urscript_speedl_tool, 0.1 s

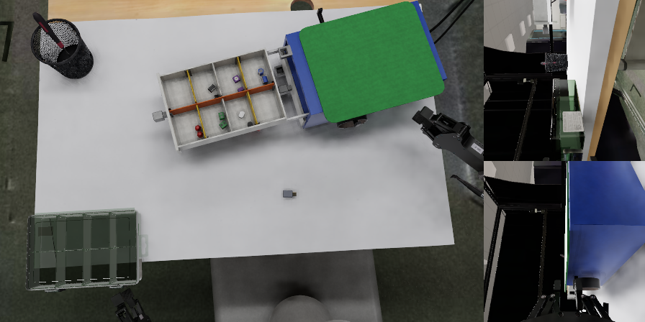R 322 715 204, -77 1 63, 1 100 0, 19. L -212 794 -117, -52 1 86, 0 100 -1, 53. Camera 816, 0 98 17, 100 0 0

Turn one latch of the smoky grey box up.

speedl(in_tool([0.000, 0.000, 0.000, 0.00, 0.00, 0.00]), a=5) # right
rq_move(181) # right
speedl(in_tool([-0.037, -0.002, -0.005, -0.01, 0.60, 0.04]), a=5) # left
rq_move(58) # left
